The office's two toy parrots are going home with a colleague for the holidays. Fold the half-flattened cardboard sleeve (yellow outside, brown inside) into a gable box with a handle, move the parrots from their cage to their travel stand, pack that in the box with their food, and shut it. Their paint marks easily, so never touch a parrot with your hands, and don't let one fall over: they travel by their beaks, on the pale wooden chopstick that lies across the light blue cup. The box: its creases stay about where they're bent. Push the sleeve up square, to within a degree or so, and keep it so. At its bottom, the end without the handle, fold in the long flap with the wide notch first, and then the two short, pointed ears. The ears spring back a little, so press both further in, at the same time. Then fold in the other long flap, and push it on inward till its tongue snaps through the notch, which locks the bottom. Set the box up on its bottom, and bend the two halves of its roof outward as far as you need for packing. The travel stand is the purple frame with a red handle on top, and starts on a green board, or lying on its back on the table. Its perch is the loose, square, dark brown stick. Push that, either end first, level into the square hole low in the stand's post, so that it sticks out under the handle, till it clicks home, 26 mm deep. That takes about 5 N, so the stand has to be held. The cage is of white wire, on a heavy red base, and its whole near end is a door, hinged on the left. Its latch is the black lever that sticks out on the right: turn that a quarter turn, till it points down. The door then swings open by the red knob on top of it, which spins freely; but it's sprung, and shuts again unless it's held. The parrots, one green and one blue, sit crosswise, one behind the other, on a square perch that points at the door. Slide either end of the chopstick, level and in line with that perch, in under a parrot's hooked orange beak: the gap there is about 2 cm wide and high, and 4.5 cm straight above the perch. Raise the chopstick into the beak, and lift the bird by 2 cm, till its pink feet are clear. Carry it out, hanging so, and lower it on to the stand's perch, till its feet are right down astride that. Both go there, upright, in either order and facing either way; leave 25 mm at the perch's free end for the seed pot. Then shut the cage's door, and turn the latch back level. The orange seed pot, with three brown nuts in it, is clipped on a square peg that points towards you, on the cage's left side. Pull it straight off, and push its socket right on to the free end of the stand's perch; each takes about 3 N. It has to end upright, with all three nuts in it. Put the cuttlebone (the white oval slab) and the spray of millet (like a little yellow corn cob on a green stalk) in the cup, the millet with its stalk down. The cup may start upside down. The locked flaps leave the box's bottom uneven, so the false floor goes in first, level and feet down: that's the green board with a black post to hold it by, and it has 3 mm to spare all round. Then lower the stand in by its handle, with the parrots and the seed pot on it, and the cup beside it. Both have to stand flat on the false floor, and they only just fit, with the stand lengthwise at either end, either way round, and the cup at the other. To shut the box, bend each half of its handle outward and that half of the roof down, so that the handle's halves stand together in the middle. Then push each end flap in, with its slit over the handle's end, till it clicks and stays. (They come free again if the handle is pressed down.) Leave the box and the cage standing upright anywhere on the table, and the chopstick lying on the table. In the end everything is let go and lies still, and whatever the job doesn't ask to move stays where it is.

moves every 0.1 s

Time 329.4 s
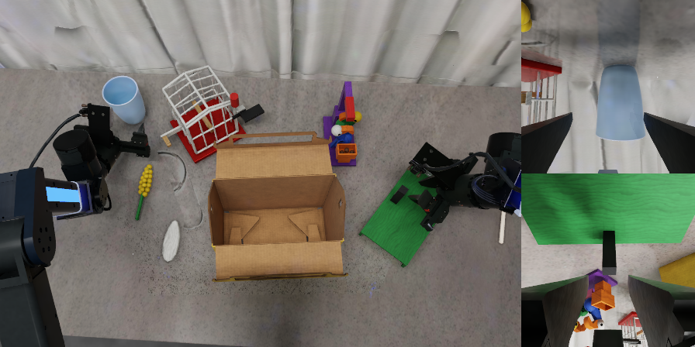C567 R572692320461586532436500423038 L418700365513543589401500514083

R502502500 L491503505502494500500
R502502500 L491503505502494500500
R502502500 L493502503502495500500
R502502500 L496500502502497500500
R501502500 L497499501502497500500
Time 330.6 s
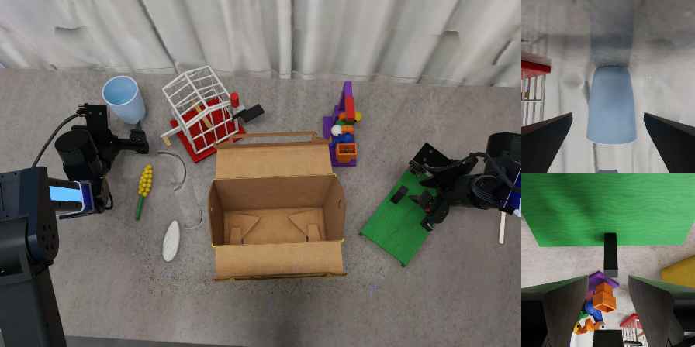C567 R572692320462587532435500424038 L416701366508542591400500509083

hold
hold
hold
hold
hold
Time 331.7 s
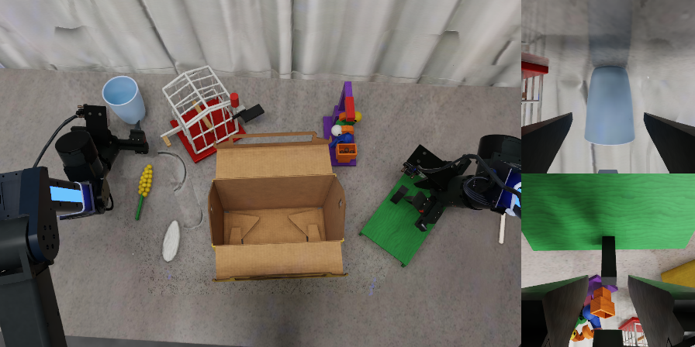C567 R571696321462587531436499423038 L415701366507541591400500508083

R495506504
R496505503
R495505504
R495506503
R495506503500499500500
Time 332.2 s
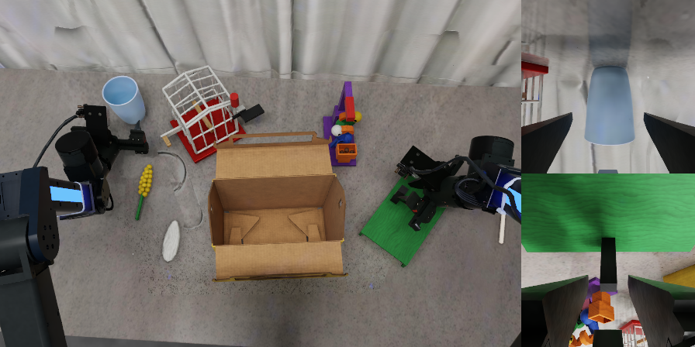C567 R569699322461587532437500423038 L415701366507541591400500508083

R496504503
R497502502
R499499503
R499499502
R499499502
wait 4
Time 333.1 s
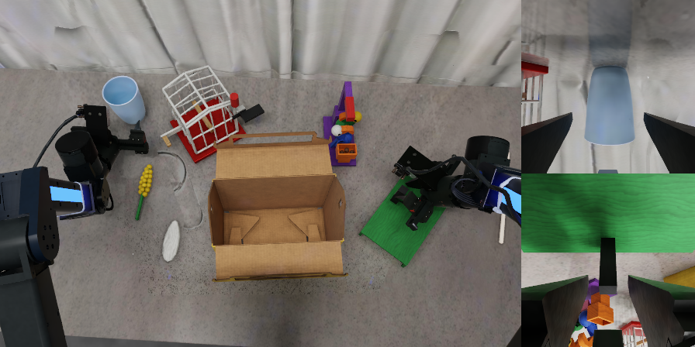C567 R568700322461587532437500422038 L415701366507541591400500508083

hold
hold
hold
R500500500500500500462
R500500500500500500462
R500500500500500500476
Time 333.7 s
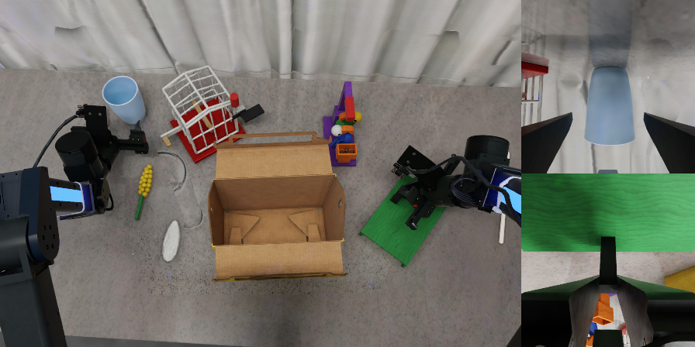C567 R568700323461587532437500422016 L415701366507541591400500508083

R500500500500500500485
R500500500500500500485
R500500500500500500485
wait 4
R499477500
R499455500
R497438503
R495437504
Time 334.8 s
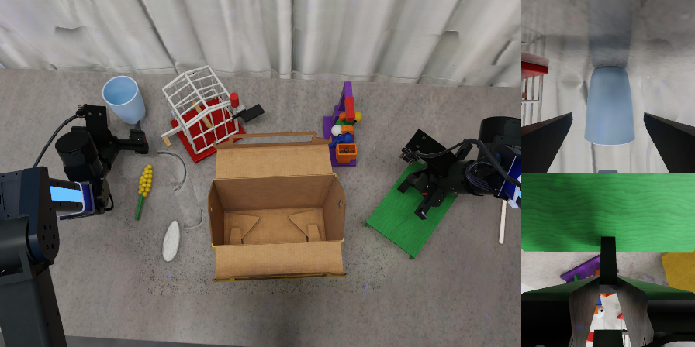C567 R568683324462586533437502422016 L415701366507541591400500508083

R493441501
R492442500
R491442502498501500490
R490442504498503500490
R487443507499505501490
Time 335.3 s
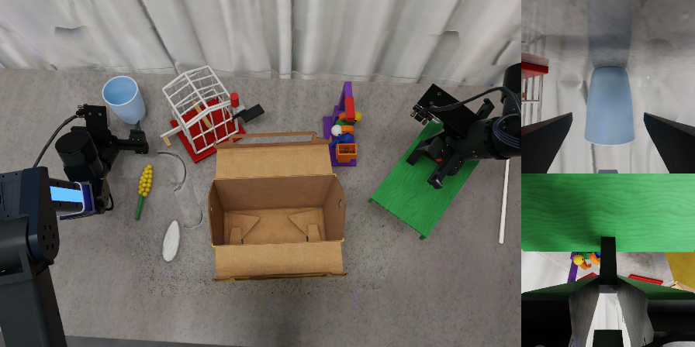C567 R564656328463587533436501423016 L415701366507541591400500508083

R485444508499506501490
R476448508499510501490
R468454506498513501490
R464471499498515501490
R464482494499516501490
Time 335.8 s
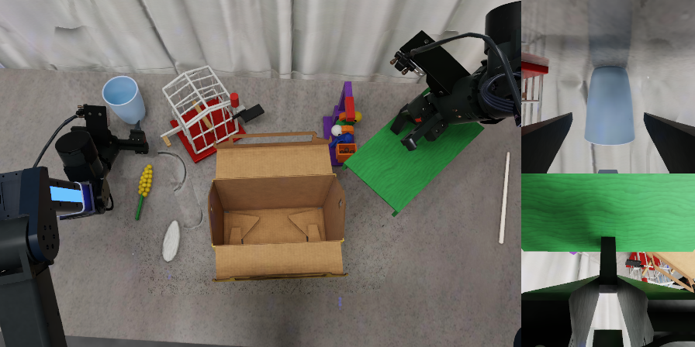C567 R550636330468587537425500434016 L415701366507541591400500508083

R468489493500516501490
R469491493501517501490
R468494492502517501490
R467496491502516501490
R467496492502516501490
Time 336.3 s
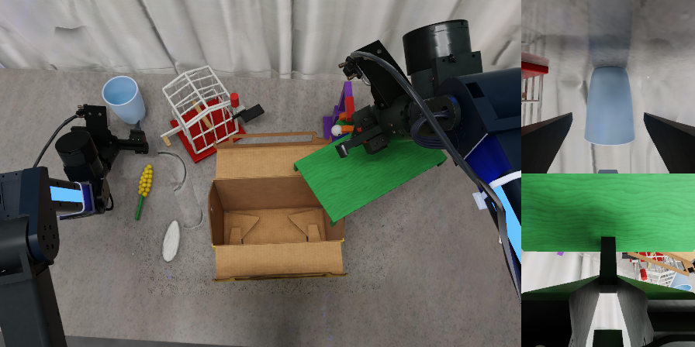C567 R533635324477588542412500453016 L415701366507541591400500508083

R468496491502517501490
R468496491502517501490
R468496491502517501490
R468496491502517501490
R468496491502517501490
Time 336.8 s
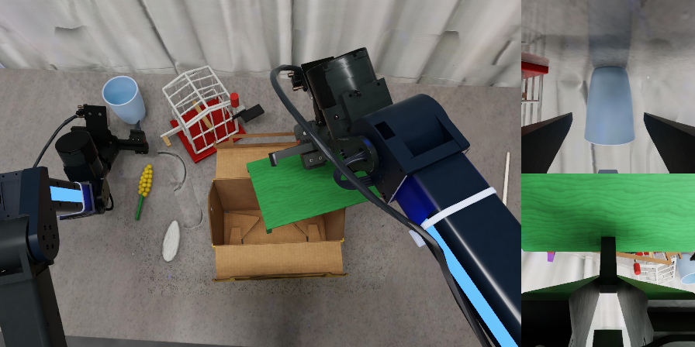C567 R515635318487588546404499473016 L415701366507541591400500508083

R469498491502517500490
R472498491502516500490
R478499493502514500490
R489497497502510500490
R495502500502507500490
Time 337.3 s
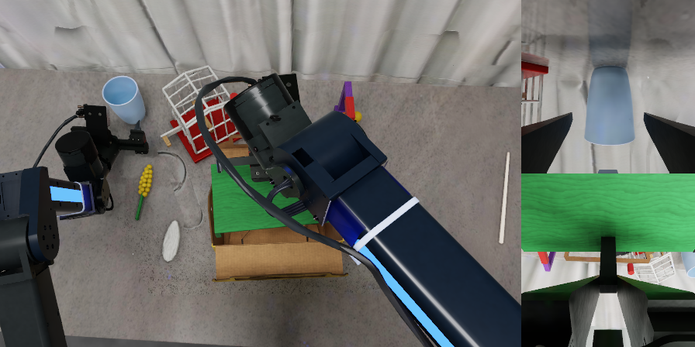C567 R503635314495587548400499490016 L415701366507541591400500508083

R496506501502506499490
R495509501502505499490
R497509502502503500490
R500506503502502500490
R502504504503502500490
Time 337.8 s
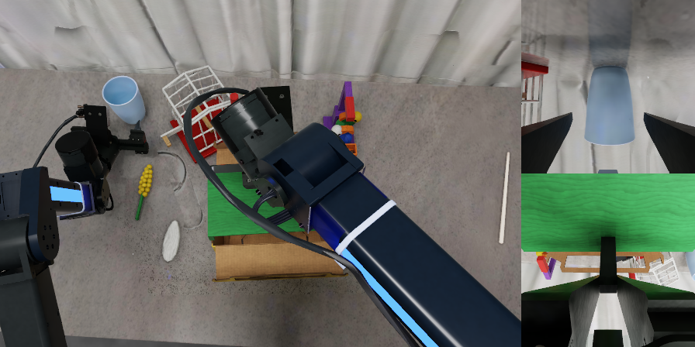C567 R501641313497588548400500494016 L415701366507541591400500508083

R502503504503502500490
R503503504
R502502504503501500490
R502499504
R503496504
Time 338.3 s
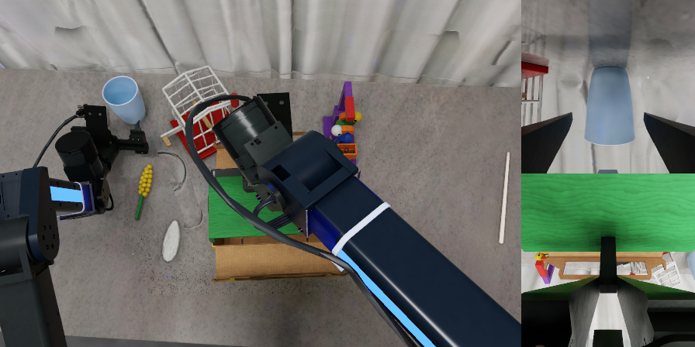C567 R501644313497588548400500495016 L415701366507541591400500508083

R503495504
R503495504
R503495503
R503495503
R503495503
R502496503
R502496504
R502496503
R502497503
R502497503
R502497503
R503497503
R502497503
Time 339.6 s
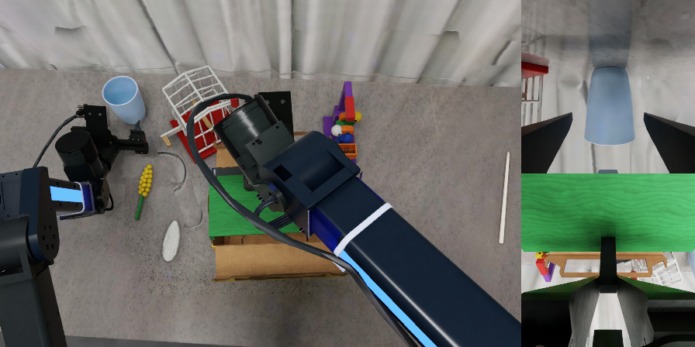C567 R502643313497587549400500495016 L415701366507541591400500508083

R502497502
R501497501
R501497501
R501498501
R501498501
R501498501
R501498501
R501498501
R501498501
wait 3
R500501501
R500503501
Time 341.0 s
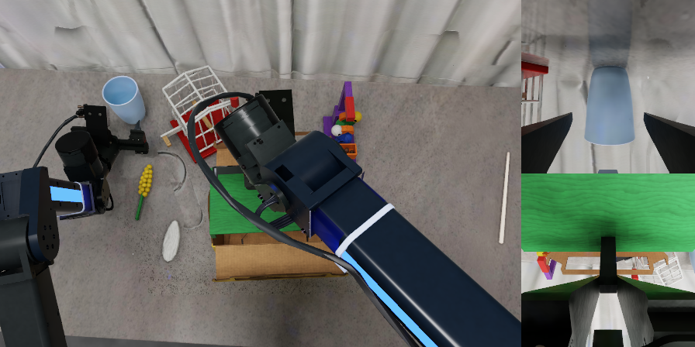C567 R502643314497587550400500495016 L415701366507541591400500508083

R500504500
R501505500
R500509500
R500513501
R500516501
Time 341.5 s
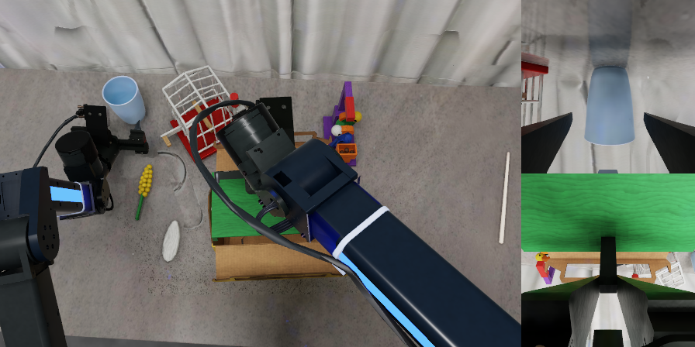C567 R502647313498587550400500495016 L415701366507541591400500508083

R499516502
R499517502
R499517502
R499518501
R499518501
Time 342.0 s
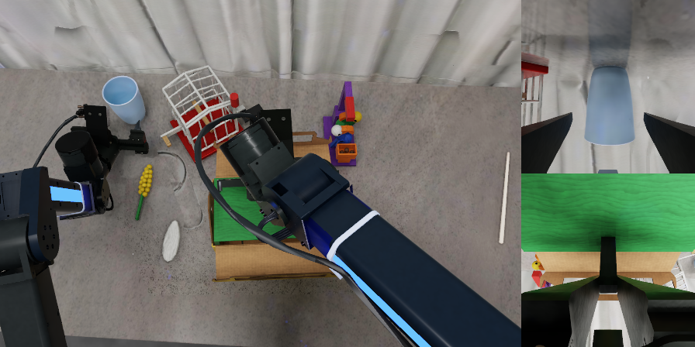C567 R502655314498587550400500495016 L415701366507541591400500508083

R499517501
R499515501
R499512501
R500508501
R500507501
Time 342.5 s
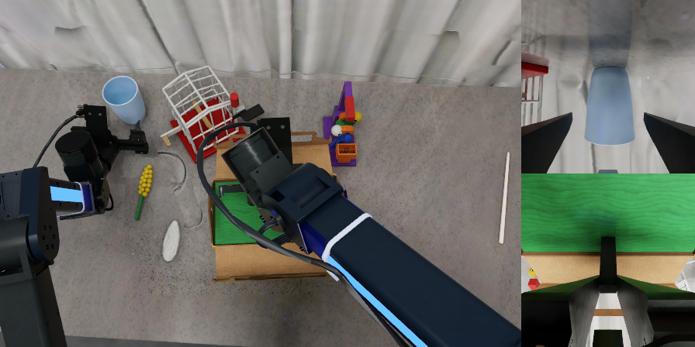C567 R502659314497586550400500495016 L415701366507541591400500508083

R500508501
R500510500
R500511500
R499509500
R499505500
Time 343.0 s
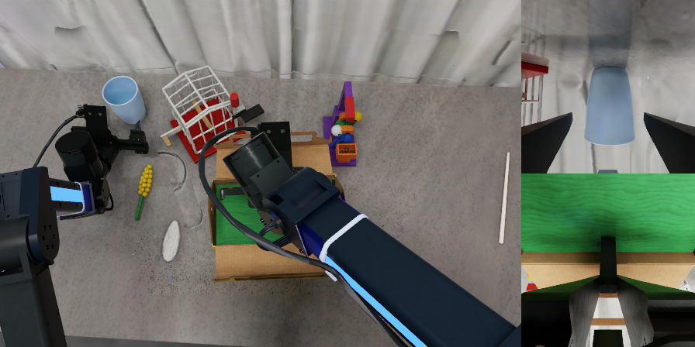C567 R502663314497586550400500495016 L415701366507541591400500508083

R500503500
R500503500
R500502500
R500502500
R500502500
R500502500
R500502500
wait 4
R499513500
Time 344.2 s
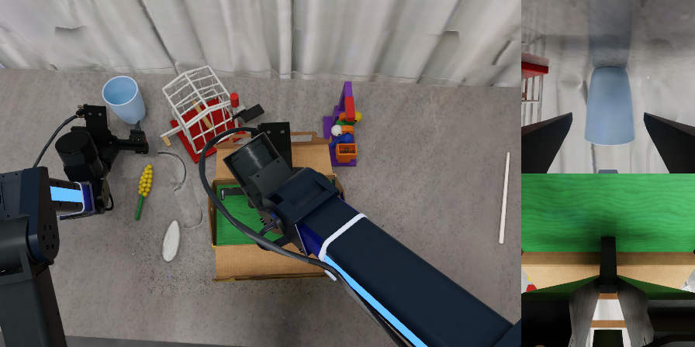C567 R502664314498586550400500495016 L415701366507541591400500508083

R499525500
R499533500
R499532501
R498531502
R498531502
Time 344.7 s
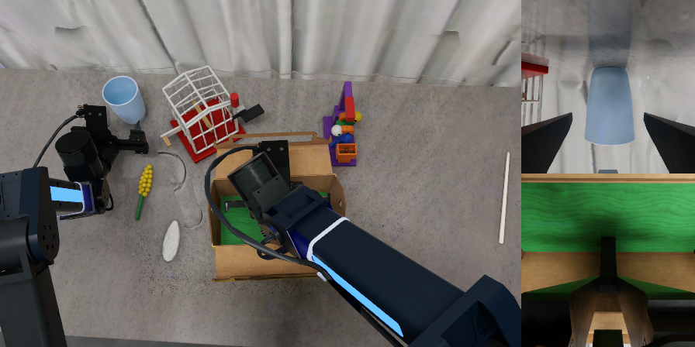C567 R502679313498587549400501495016 L415701366507541591400500508083

R498531501
R498529501
R498519501
R498515501
R499514502
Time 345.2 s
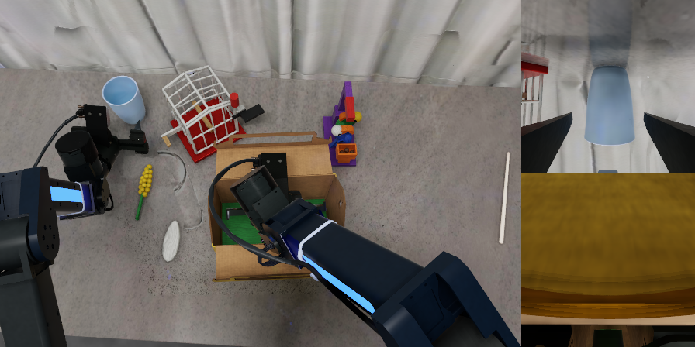C567 R502690314498587550400500495016 L415701366507541591400500508083

R500516500
R500511500
R499508500
R499508500
R500509499
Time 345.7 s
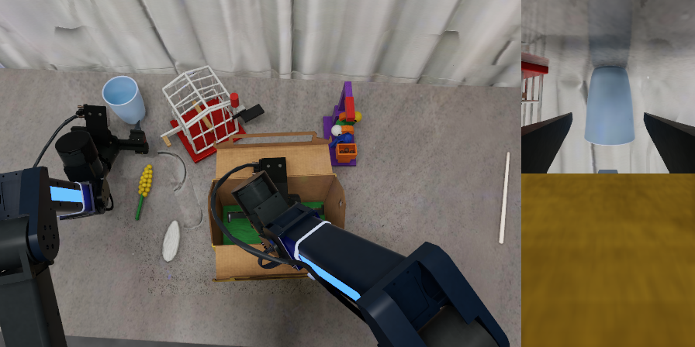C567 R502694314498586550400500495016 L415701366507541591400500508083

R500509499
R500508499
R500509499
R500506499
R500504499
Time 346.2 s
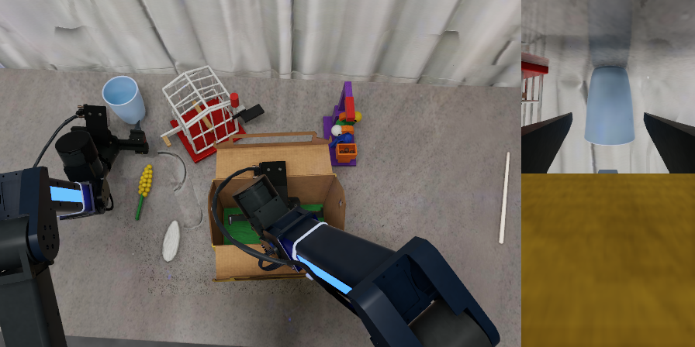C567 R502697314498586550400500495016 L415701366507541591400500508083

hold
hold
hold
hold
R500500500500500500514
R500500500500500500512
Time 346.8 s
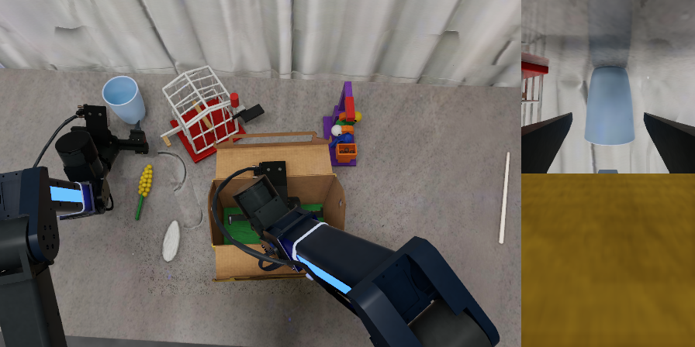C567 R502698314497586551400500495022 L415701366507541591400500508083

R500500500500500500510
hold
R500491500
R500481500
R500474500
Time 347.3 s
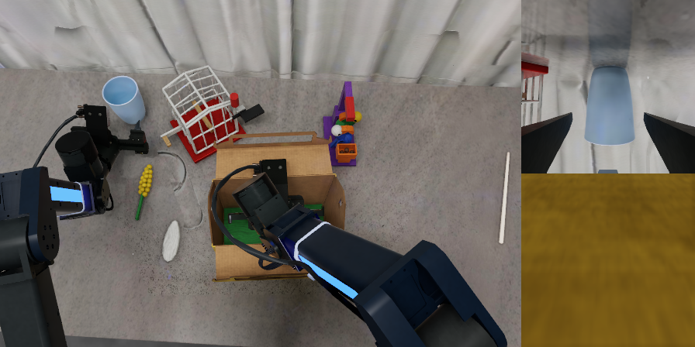C567 R502694314497586551400500495027 L415701366507541591400500508083

R500473500
R501462499
R501450498
R500440498
R501442496
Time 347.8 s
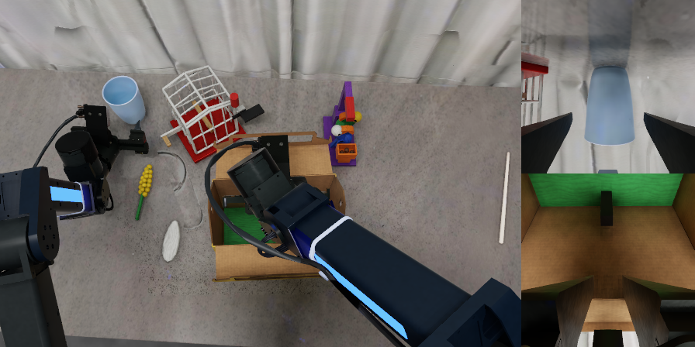C567 R501672315497586552400499495027 L415701366507541591400500508083

R502444495
R503444495
R503465496
R503487496
R502501496
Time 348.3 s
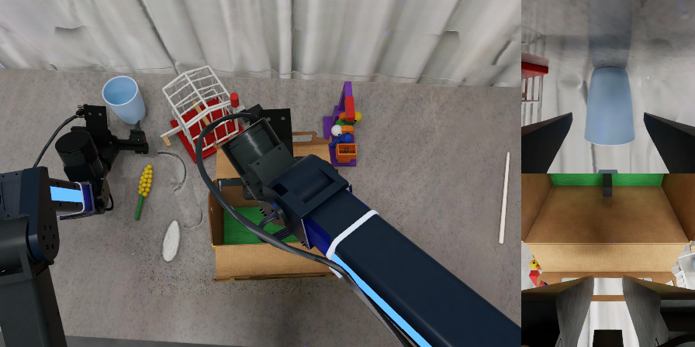C567 R502655315497586551400499495027 L415701366507541591400500508083

R501500498
hold
hold
R503495513
R505491528
R507488536501500501500
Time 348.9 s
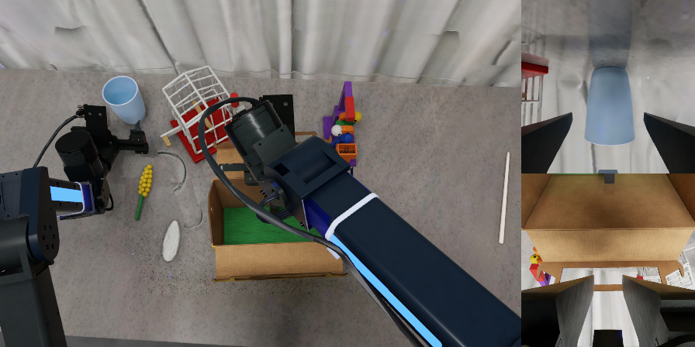C567 R503653321497586551400499497027 L415701366507541591400500508083

R505493521
R506494520500499500507
R508493527501499500507
R512491535
R509494522
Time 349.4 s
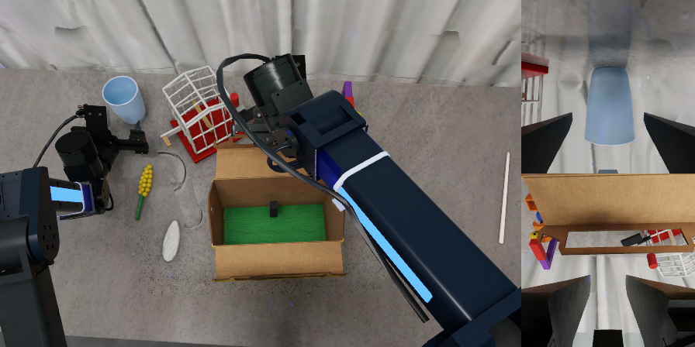C567 R507649335497585553400498497033 L415701366507541591400500508083

R510499520501499501500
R513501525502499501500
R518500534503499501500
R513499523
R511505520503499500505
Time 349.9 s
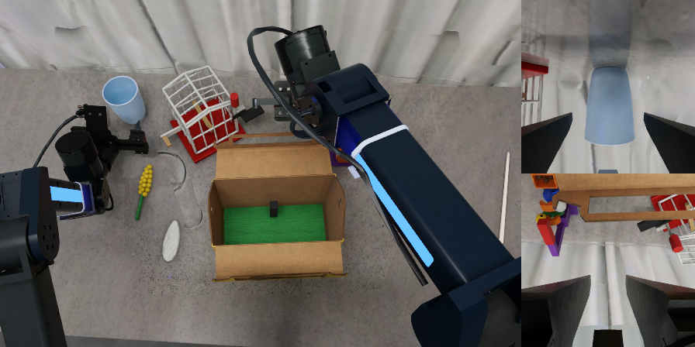C567 R514649345497583555400498498034 L415701366507541591400500508083

R513510524505499501505
R518513531506499501500
R522518529507500501500
R520522525507499500500
R517523524508499500500
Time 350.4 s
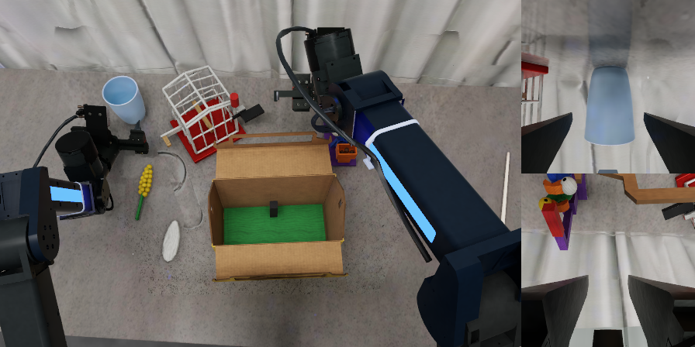C567 R523658357497578562400498498038 L415701366507541591400500508083

R510513517506499501500
R513514513507499501500
R517518512508499500500
R522521512508499499500
R516511511507500500500
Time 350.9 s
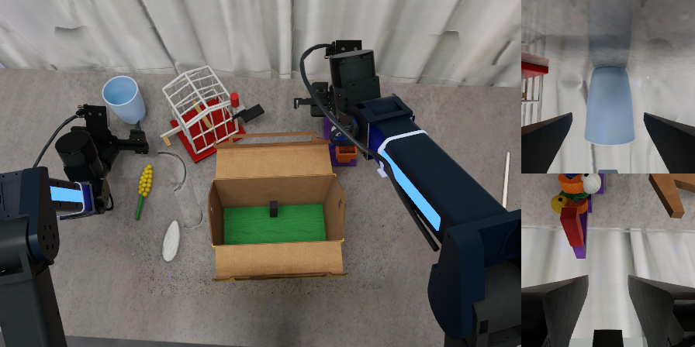C567 R533668361498573569400499499038 L415701366507541591400500508083

R512509508506499500500
R511510505506499500500
R512511503505499499500
R511506504505500500500
R507503504505499500500
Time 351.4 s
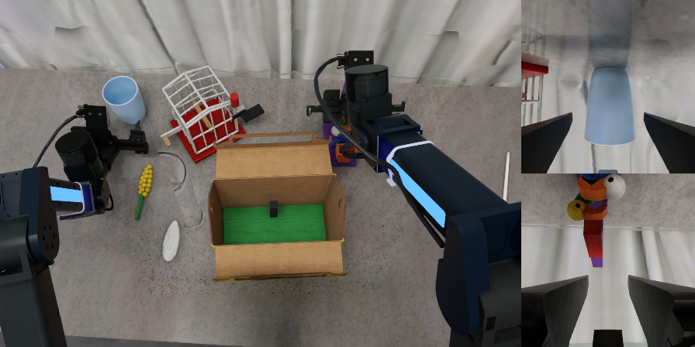C567 R538673362499569573400499499038 L415701366507541591400500508083

R505503503504499500500
R505502503503499500500
R505502503503499500500
R505504502
R505505502502499500500
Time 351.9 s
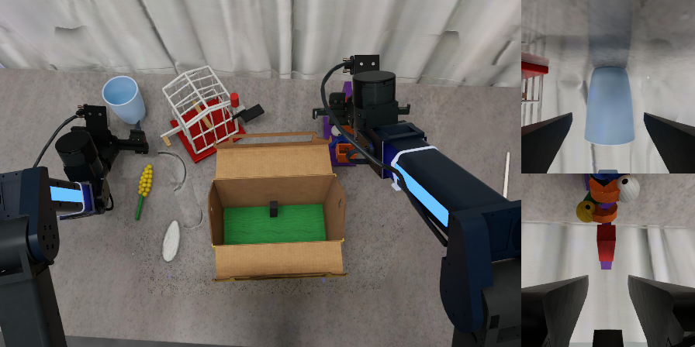C567 R541674363499566575400500499038 L415701366507541591400500508083

R502503502
R501501501
R499500501
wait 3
R499507501
R499513501
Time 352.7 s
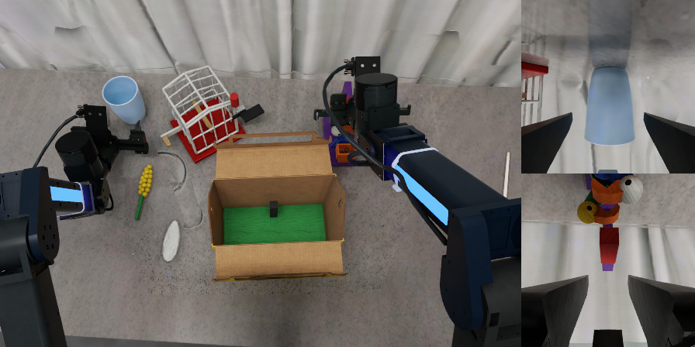C567 R541676363499565576400500498038 L415701366507541591400500508083

R500516500
R500513500
R500507501
R500506501
R500507501
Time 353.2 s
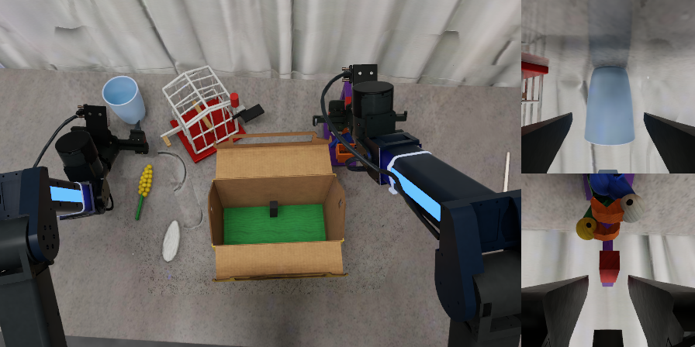C567 R541681363499565576400500498038 L415701366507541591400500508083

R500509500
R500509500
R500507500
R500503501
hold
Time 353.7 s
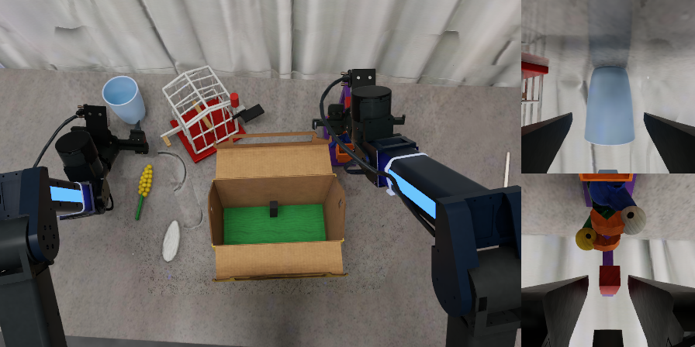C567 R541684363499565576400500498038 L415701366507541591400500508083

hold
hold
R499500500501500500462
R499500500501500500462
R500501500500500500476
R500501500500500500485
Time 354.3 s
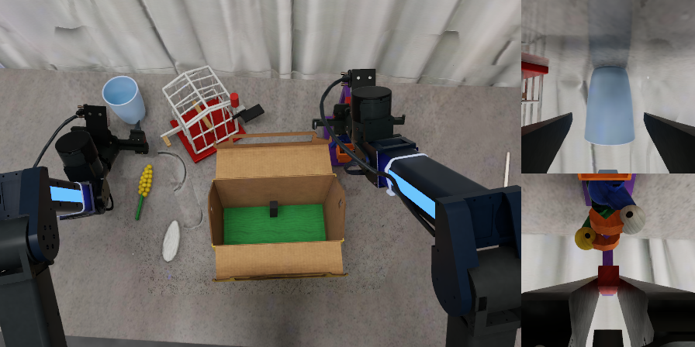C567 R541684363499564577400500498016 L415701366507541591400500508083

R500501500500500500485
R500501500500500500485
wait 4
R500491500
R500480499
R502473498500499500490
R503465500501498500490
R508454501504495500490
R513447499504492500490
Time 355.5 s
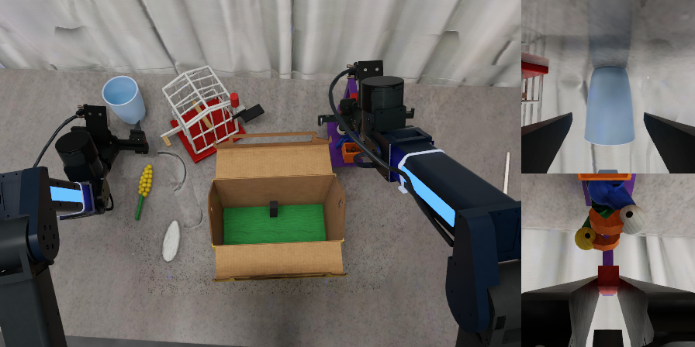C567 R543674361495567574400500494016 L415701366507541591400500508083

R516442496504489500490
R517442493503488500490
R515441493503487500490
R513440493503486500490
R513440492503486500490
